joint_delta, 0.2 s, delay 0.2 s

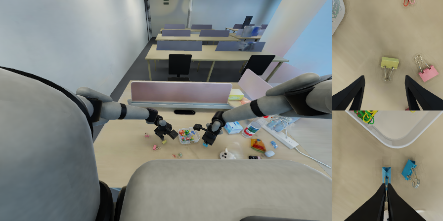R joints -69 31 -113 -77 78 33 -2, 382 -212 70, 0 0 -100, 76 -65 0, 4. L joints -57 29 -90 -80 -12 2 -49, 420 66 75, -11 -15 -98, -74 67 -2, 53. Torso joints 698. Base. Camera 63 60 689, 71 0 -71, 0 -100 0

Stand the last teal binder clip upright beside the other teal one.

R500500500500500500500499 L515483502543441430496496 B500500500
